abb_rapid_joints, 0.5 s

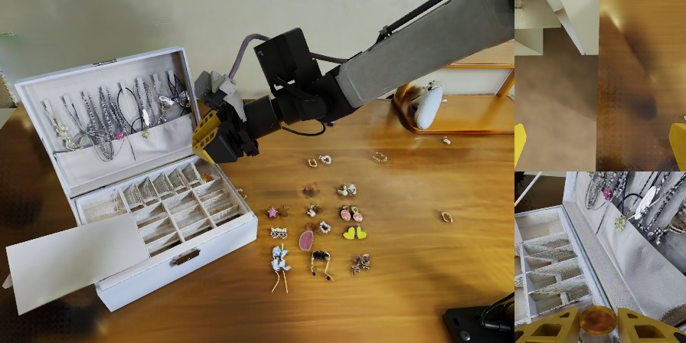R joints 42 116 69 11 -43 -30, 294 24 96, -3 90 -43, 100 5 4, 23. L joints 13 77 98 -84 7 12, 270 445 304, 46 -1 -89, 0 -100 1, 94. Camera -119 -15 453, 69 -10 -71, -9 -99 4
T_ROB_R: MoveAbsJ [42.1,116.5,68.5,11.1,-43.2,-29.6], vmax, fine, tool0;
T_ROB_R: g_MoveTo 23.1;
T_ROB_L: MoveAbsJ [13.4,76.6,97.5,-84.5,6.9,11.8], vmax, fine, tool0;
T_ROB_L: g_MoveTo 94.0;

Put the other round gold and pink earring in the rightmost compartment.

T_ROB_R: MoveAbsJ [41.9,118.5,66.9,11.2,-42.8,-29.5], vmax, fine, tool0;
T_ROB_R: g_MoveTo 0.0;
